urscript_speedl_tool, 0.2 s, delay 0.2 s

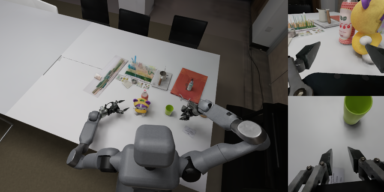R 338 1163 532, -33 93 16, 42 -1 91, 33. L -132 1202 677, 85 14 50, 50 0 -86, 87. Camera 1289, 2 84 54, 100 -2 0

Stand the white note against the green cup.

speedl(in_tool([-0.088, 0.006, 0.014, -0.06, -0.04, 0.07]), a=5) # right
rq_move(159) # right
speedl(in_tool([0.000, 0.000, 0.000, 0.00, 0.00, 0.00]), a=5) # left
rq_move(2) # left
